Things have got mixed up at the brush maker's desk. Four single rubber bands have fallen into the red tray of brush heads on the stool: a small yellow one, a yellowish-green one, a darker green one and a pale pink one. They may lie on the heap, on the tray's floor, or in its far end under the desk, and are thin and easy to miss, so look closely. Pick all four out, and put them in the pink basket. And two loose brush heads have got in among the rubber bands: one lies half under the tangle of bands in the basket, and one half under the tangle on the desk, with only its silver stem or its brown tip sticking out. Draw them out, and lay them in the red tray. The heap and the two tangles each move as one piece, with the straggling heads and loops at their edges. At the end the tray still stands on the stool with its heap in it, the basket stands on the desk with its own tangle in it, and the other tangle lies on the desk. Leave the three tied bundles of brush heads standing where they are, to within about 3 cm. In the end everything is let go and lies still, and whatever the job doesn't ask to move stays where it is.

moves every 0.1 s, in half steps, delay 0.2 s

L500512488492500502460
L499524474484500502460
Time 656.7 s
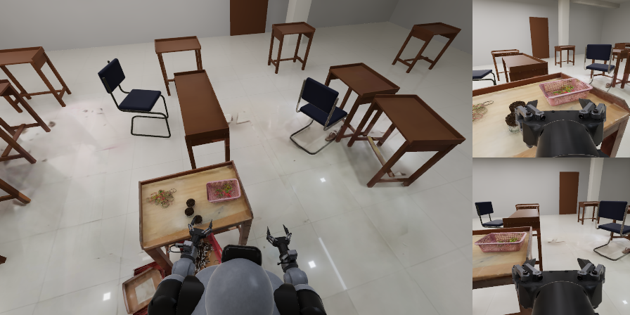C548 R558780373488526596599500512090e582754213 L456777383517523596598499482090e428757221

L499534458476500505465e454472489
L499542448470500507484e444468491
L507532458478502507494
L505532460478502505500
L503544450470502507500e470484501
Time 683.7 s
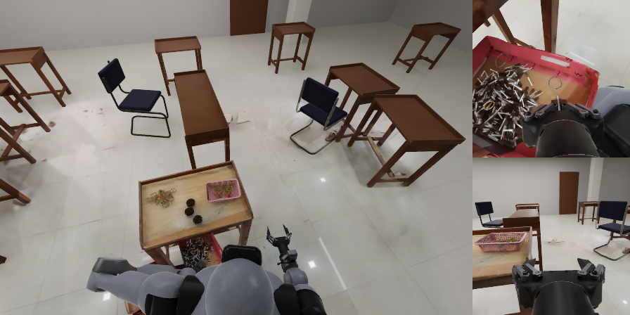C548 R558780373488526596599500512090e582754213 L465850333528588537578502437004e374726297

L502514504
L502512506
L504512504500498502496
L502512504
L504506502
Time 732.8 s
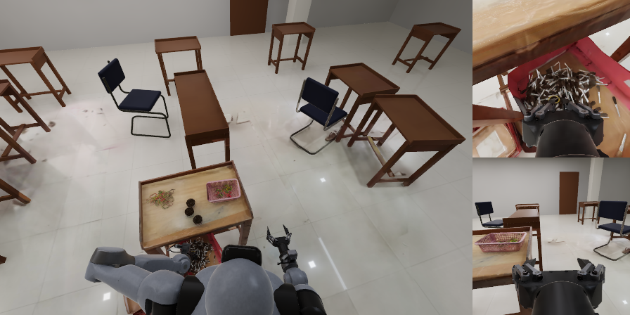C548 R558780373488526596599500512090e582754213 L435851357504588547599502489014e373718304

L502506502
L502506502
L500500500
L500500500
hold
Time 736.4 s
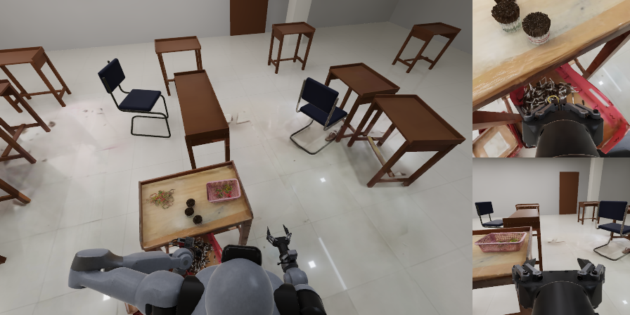C548 R558780373488526596599500512090e582754213 L446819355507589546598502482004e368706298

L547412553504506498500
L538432571506504498500
L528454573504504498500
L518468572
L516476576504502500500
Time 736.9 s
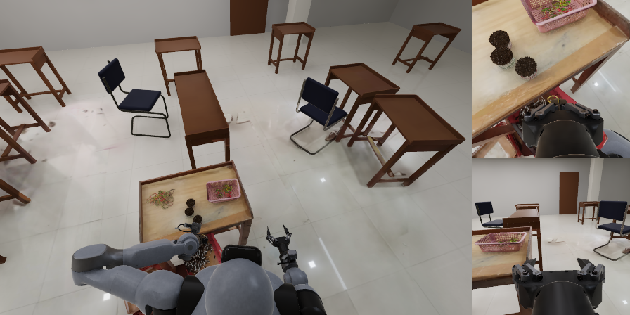C548 R558780373488526596599500512090e582754213 L457799365510588546597501477004e369706301

L514484578
L512486576502502500500
L512484576502504500500
L512486578
L512486576502502500500
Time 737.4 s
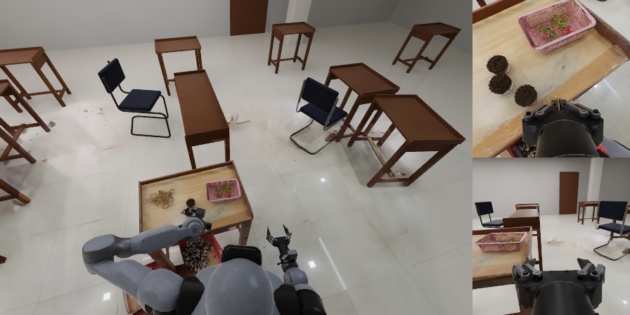C548 R558780373488526596599500512090e582754213 L461795383512588547597501474004e373708311

L512486576
L512486576504502500500
L512486576
L512486576502502500500e525484543
L512484578e527476547
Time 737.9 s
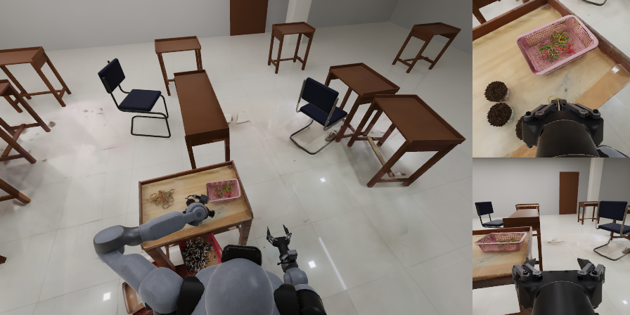C548 R558780373488526596599500512090e582754213 L464792401513587547596501471004e379710320

L508486574502502500500
L510490572
L508492574502502502500
L510490576e535470545
L510508572502502500500e535470543
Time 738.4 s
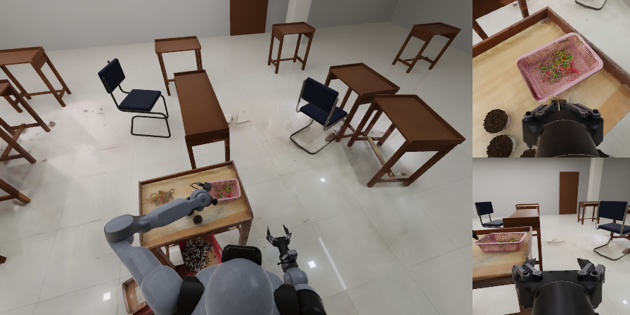C548 R558780373488526596599500512090e582754213 L468790418515587547595501469003e386708331

L506528566
L499540554502502502500
L499526532
L498528518e519476520
L504530516e521470523
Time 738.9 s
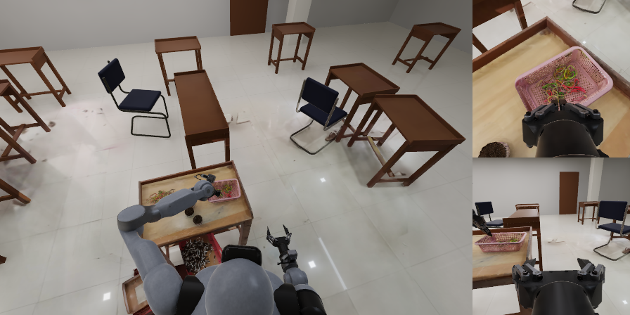C548 R558780373488526596599500512090e582754213 L471794434516586548594501466003e395705340

L498530516
L496524514500502500500
L498520512
L498520508e516478516
L502518506e518472518
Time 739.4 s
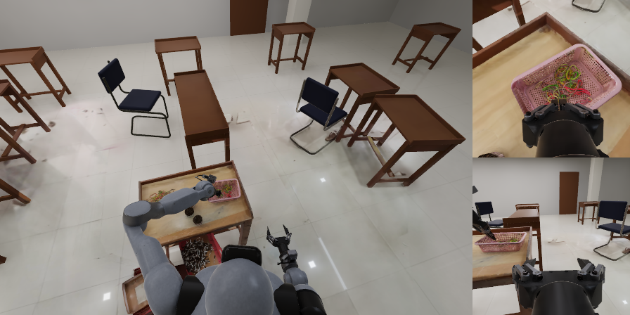C548 R558780373488526596599500512090e582754213 L472800437517586548594501465003e398702343

L498510510
L496512510
L500512508
L500508504e510486508
L500504500e508484508
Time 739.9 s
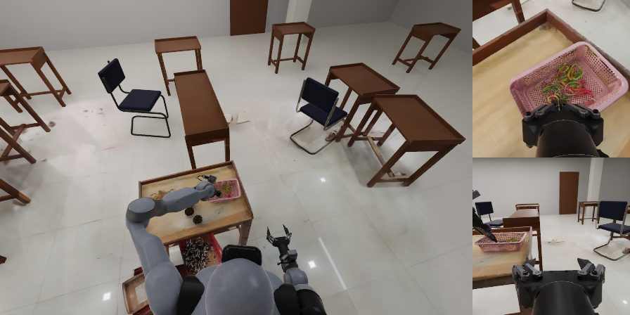C548 R558780373488526596599500512090e582754213 L472803439517586548594501465003e401700346

hold
hold
hold
hold
L502498502502502500533
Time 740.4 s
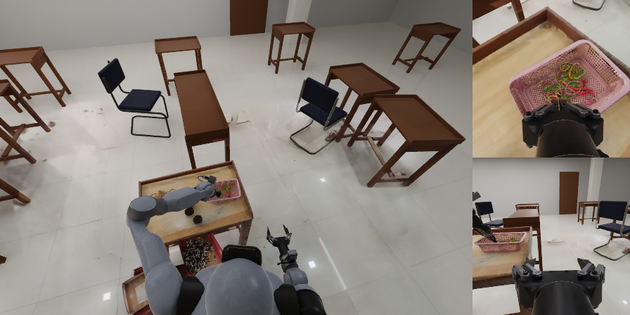C548 R558780373488526596599500512090e582754213 L472805439517586548594501465003e402698347

L502498500500502500533
L498480490502500500524
L494460482504500500507e478466487
L491430466508500498500e457452469
L487410456512500498500
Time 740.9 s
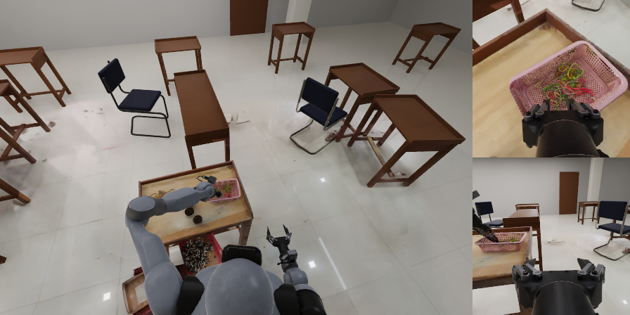C548 R558780373488526596599500512090e582754213 L472802438518586548593501464034e400696345

L489404448512502496500
L495404446510502494500
L499438468506500496500
L506478488
hold
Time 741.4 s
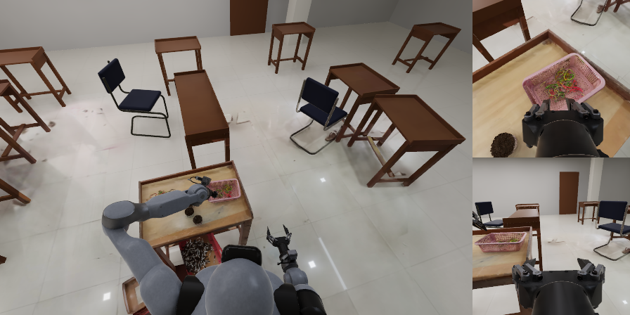C548 R558780373488526596599500512090e582754213 L468781427520581556594501465035e388687335

hold
hold
hold
hold
hold
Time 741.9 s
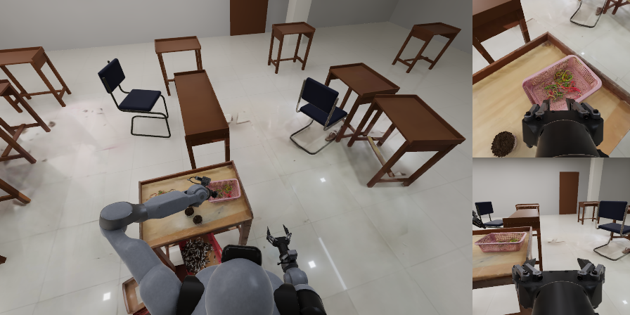C548 R558780373488526596599500512090e582754213 L469780426520580556594501465035e387686334

hold
hold
hold
hold
hold
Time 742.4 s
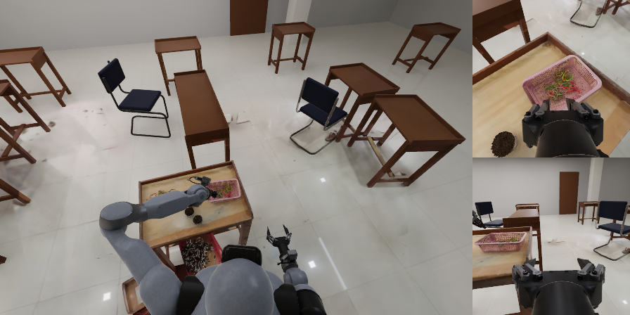C548 R558780373488526596599500512090e582754213 L469780426520580556594501465035e387686334

hold
hold
hold
hold
hold
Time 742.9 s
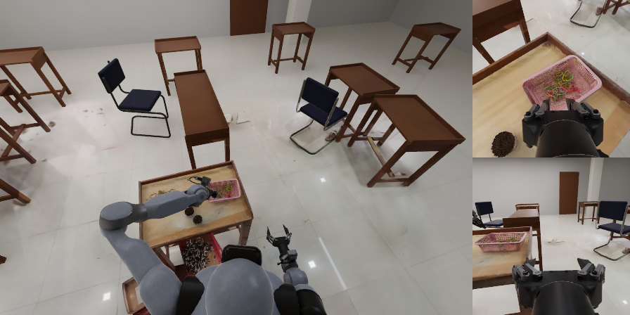C548 R558780373488526596599500512090e582754213 L469780426520580556594501465035e387686334

done
